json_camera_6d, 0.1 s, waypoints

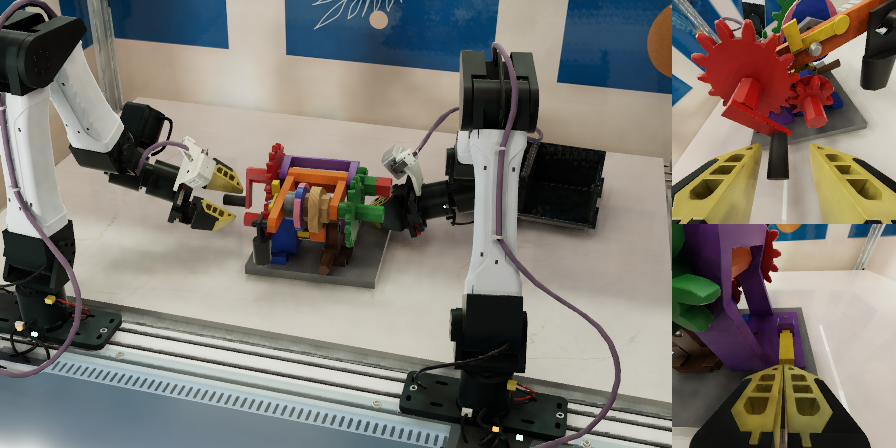R 57 -18 1410, -93 18 32, 20 -49 85, 0. L -162 -32 1365, 94 31 17, -18 84 -51, 45. Camera 756, 0 -85 -52
{"right": {"position": [0.057, -0.018, 1.410], "rotation": [-0.309, -0.854, -0.419, 0.198, -0.488, 0.850], "gripper": 0.000}, "left": {"position": [-0.162, -0.032, 1.365], "rotation": [0.298, -0.442, -0.846, -0.185, 0.843, -0.505], "gripper": 0.045}}

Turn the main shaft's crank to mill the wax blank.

{"right": {"position": [0.031, -0.028, 1.399], "rotation": [-0.275, -0.832, -0.482, 0.128, -0.529, 0.839], "gripper": 0.000}, "left": {"position": [-0.162, -0.038, 1.370], "rotation": [0.309, -0.413, -0.857, -0.176, 0.860, -0.478], "gripper": 0.045}}
